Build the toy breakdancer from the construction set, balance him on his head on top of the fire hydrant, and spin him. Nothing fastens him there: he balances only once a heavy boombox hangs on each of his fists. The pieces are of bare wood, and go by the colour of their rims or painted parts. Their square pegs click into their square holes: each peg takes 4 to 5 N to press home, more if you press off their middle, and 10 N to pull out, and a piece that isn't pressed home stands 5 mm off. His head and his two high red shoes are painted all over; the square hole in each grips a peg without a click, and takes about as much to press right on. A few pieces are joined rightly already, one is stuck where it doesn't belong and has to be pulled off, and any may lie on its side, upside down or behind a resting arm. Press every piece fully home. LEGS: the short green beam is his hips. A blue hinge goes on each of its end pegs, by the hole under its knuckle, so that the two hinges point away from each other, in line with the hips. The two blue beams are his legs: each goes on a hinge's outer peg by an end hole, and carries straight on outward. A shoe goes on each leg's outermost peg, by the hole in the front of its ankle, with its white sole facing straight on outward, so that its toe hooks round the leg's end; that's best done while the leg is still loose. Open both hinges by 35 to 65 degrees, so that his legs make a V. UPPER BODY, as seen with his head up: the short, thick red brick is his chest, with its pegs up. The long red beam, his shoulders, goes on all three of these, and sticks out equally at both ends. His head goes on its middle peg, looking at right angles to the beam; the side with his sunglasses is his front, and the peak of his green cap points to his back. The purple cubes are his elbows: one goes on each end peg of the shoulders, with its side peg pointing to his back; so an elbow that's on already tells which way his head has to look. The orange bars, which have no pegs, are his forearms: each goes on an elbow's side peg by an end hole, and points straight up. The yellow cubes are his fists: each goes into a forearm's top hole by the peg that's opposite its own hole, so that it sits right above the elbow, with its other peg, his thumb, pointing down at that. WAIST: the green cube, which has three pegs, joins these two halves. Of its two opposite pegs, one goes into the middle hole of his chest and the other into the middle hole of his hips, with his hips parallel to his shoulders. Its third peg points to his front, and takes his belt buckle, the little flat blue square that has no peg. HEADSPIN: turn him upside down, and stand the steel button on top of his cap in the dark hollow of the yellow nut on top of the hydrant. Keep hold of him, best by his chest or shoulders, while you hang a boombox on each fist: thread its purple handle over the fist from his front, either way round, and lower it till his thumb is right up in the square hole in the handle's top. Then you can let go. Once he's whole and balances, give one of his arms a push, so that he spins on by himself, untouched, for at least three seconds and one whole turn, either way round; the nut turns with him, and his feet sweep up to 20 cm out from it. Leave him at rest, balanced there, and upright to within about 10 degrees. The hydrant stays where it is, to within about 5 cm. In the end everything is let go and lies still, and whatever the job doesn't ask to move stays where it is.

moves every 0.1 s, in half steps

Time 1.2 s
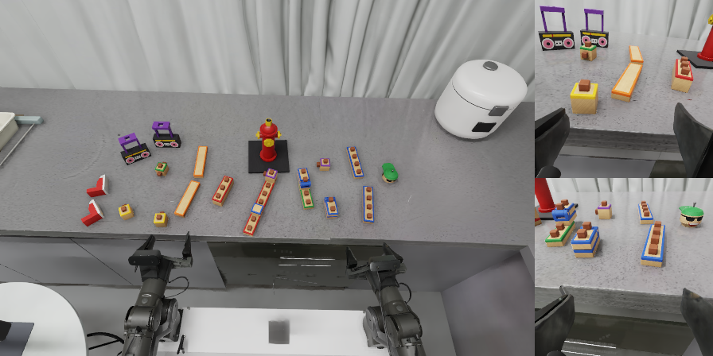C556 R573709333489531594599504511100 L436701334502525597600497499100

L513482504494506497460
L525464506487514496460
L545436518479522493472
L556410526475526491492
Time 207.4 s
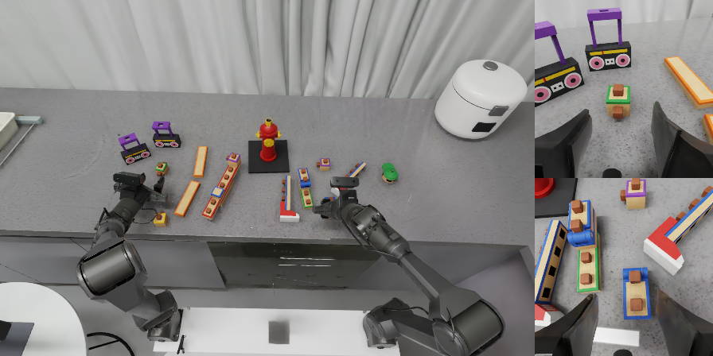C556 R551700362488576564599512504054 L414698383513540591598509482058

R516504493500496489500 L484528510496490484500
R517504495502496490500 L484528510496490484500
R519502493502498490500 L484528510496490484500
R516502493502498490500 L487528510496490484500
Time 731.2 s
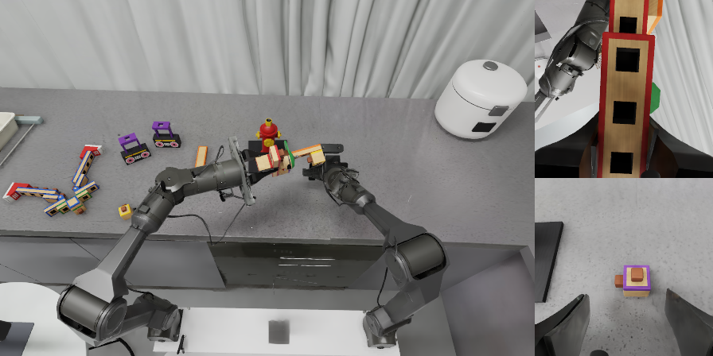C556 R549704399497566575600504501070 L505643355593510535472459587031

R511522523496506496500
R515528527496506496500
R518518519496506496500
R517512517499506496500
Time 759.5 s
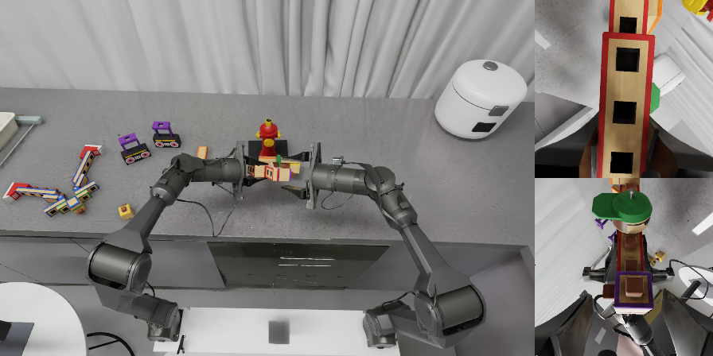C556 R513657360414536537496566425065 L499673372587541528506435576031

R560486470504498490500
R562496460507494482500
R545516463515492472500
R529530472520492466500
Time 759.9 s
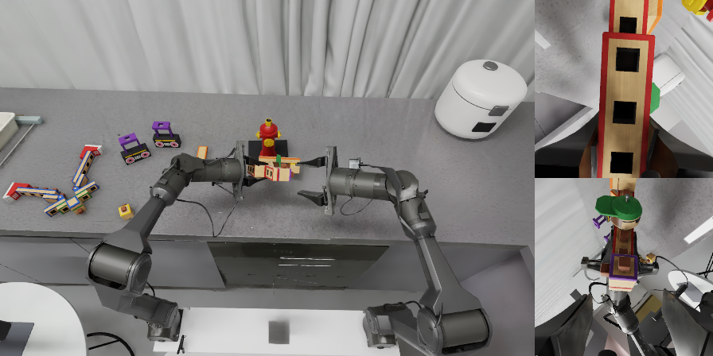C556 R522655353416541536505571430065 L499673372587541528506435576031

R519536482523490464500
R516542485522490462500
R516542488522490462500
R519540490522490462500
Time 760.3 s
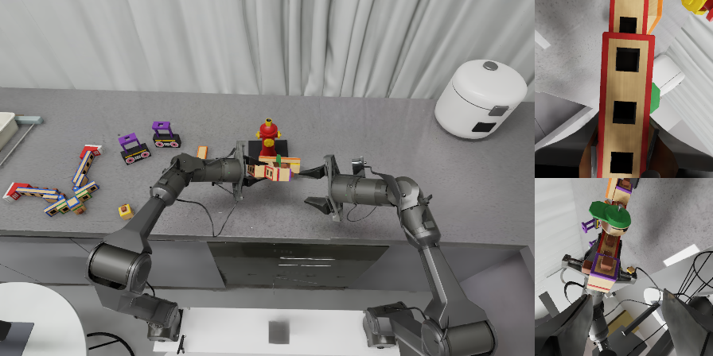C556 R524658349423551537524578442065 L499673372587541528506435576031

R521540493523490461500
R524538496525490462500
R526536498526492461500 L501498499
R528534501526492461500 L503496500503500500490
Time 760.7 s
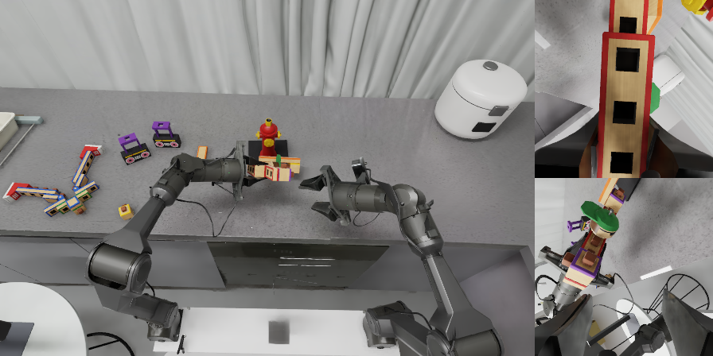C556 R527662346430560539543579456065 L499673372587541528506435576031

R531532506526492461500 L504492501504500501490
R534528512528494462500 L507490502
R535526513529494461492 L511488500507502502490
R538522516529494461492 L514488497507502502490
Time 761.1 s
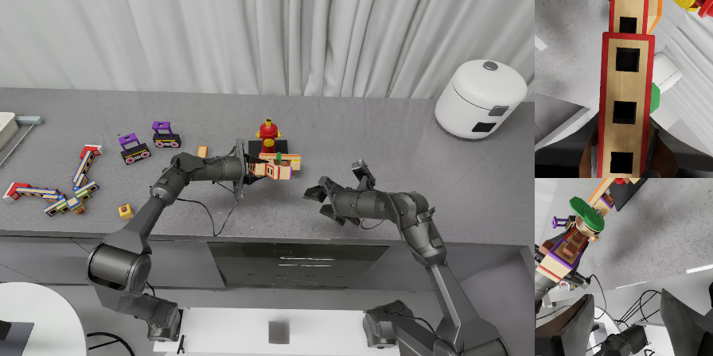C556 R531665343439567543561574471060 L500671373587540530505433574031

R539518521532494461500 L514490497507502504490
R541514522532494461500 L513488499507502504490
R542512523533494460500 L513488499508502503490
R542508526535494461500 L513488499507500502490
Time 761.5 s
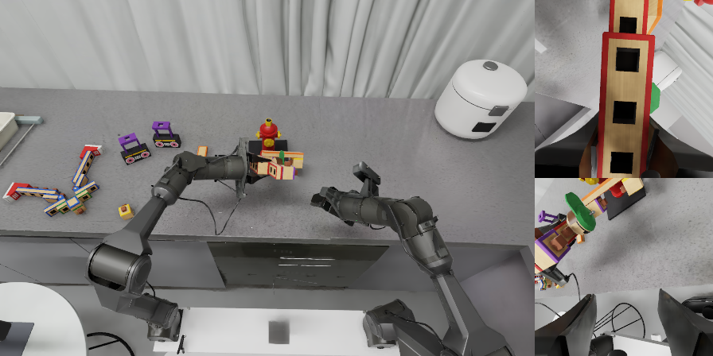C556 R537666342448570549575564487057 L502669373587540530507431572031

R543504530535494461500 L513488499507500502490
R545500532536494460500 L513486499508500503490
R542498535535494461500 L518480502513500504490
R540498536535496461500 L524476502515500505490
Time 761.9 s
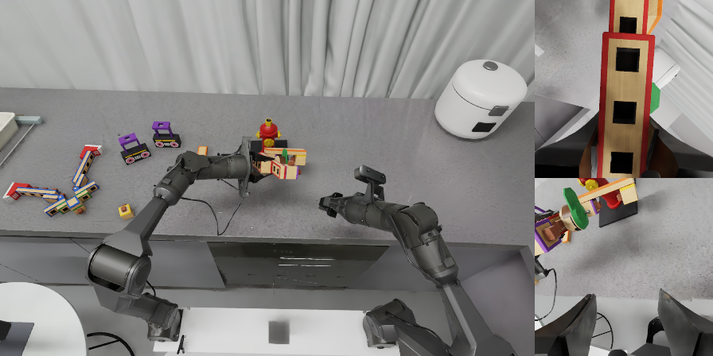C556 R542665342457571556586551501057 L504667373587539532507428569031

R533498537530498468500 L542478509521496507490
R528498537525498474500 L556480515527492510490
R525498540527496471500 L546488516522492509490
R526500541530492465500 L531496518515492507490
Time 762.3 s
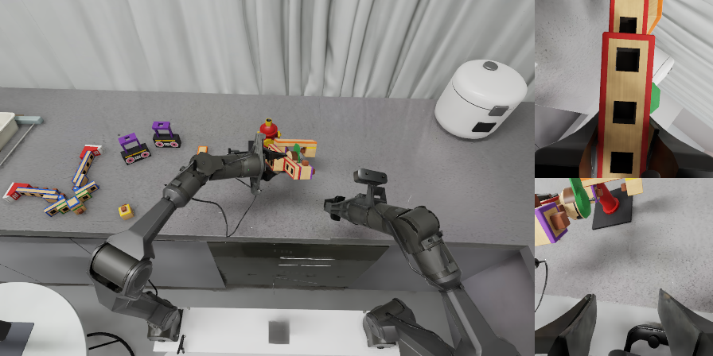C556 R545665342463571560591539511057 L512663373585537537509420560031

R525500543533490460500 L518504519511492506490
R520502544533486457500 L515506519511492506490
R516500543527492468500 L508504517508494506490
R511496540522498479500 L504504516508496506490
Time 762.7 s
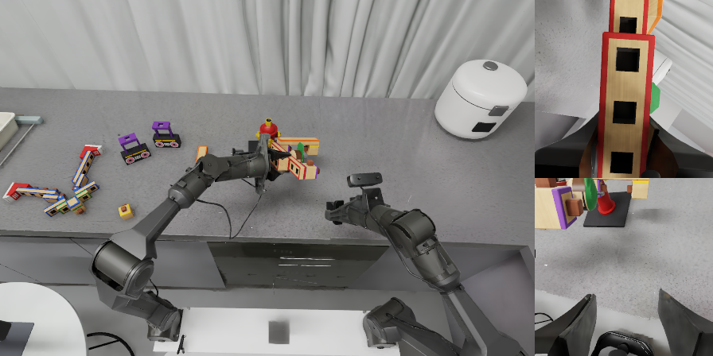C556 R547667343469571563595522522057 L514663374584537539508419558031

R509494538517502489500 L500504514506496506490
R508492537514504492500 L500502511506496506490
R506494535514504492500 L500502511506496506490
R508494534514504495500 L500502511507496504490
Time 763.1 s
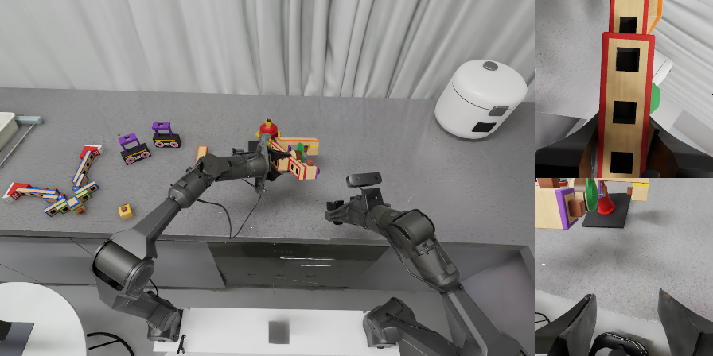C556 R547667343469570564595521523057 L514663374584537539509419558031

R508494534514504495500 L500500511507496504490
R506494535513504493500 L500500511507496504490
R506492535513506493500 L500502511506496503490
R506492535513506493500 L500500511506496503490
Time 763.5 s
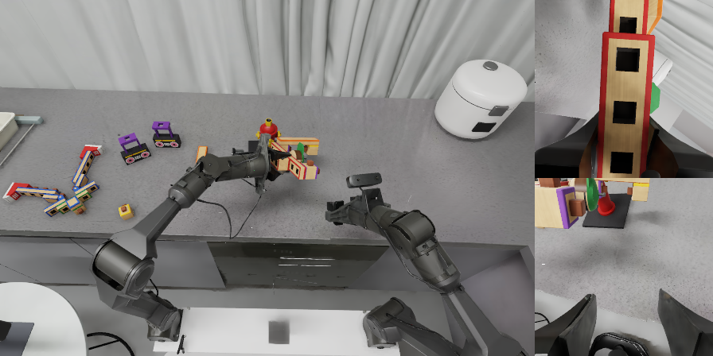C556 R547667343469570564595520524057 L514663374584537539509419558031

R506494535511506495500 L500500511507496504490
R508494537513506493500 L500502511507496504490
R506494535513504493500 L500502511507496504490
R506494535513504493500 L500502511507496504490
R506494535513506493500 L500502511507496504490
R506494535513504493500 L500502511506498506490
R506494535511506495500 L500502511506498506490
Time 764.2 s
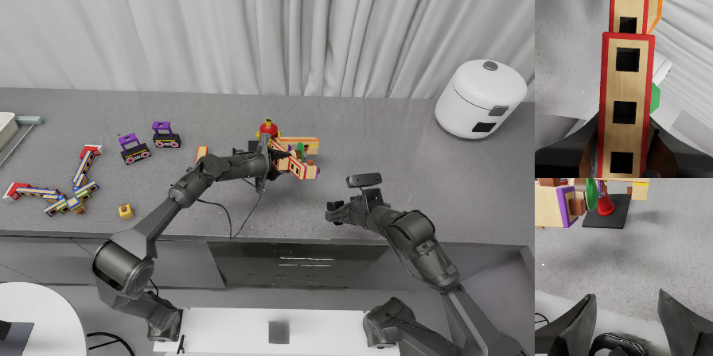C556 R547667343469570564595520524057 L514663374584537540509419558031

R506494535513506493500 L500502511504498504490
R506494535511504495500 L498504510504496504490
R506494535513504493500 L498504510504496504490
R506494535513504493500 L498504510504496504490
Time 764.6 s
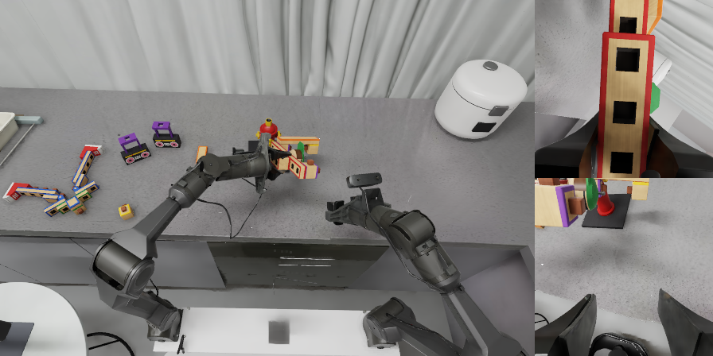C556 R547667343469570564595520524057 L514663374584537540509419558031

R506494535511506495500 L498504510504496504490
R505494534511506495500 L498504510504496504490
R505494534511506495500 L498504510504496504490
R505492534511504495500 L500504508504498504490
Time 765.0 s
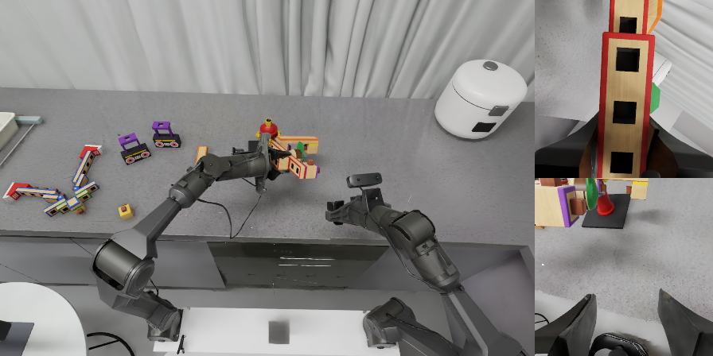C556 R547667343469570564595520523057 L514663375583538541509418557031

R508494540519498482500 L504502507506498503490
R506496541527490471500 L508498506507498502490
R506496544532484464500 L511496506507498502490
R506496547535482458500 L513498507508498503490
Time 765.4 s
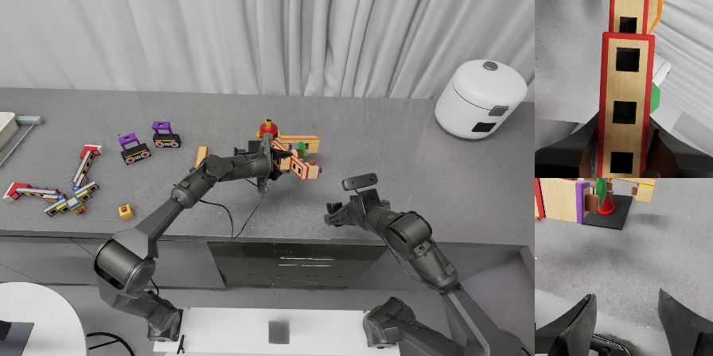C556 R548667344471569566595509531057 L516663375583537542509418556031

R503492547538482458500 L517498509510496504490
R501490547538480458500 L520498509513494504490
R498486544536482462500 L525510512514492506490
R496484542535482464500 L528520515514490506490
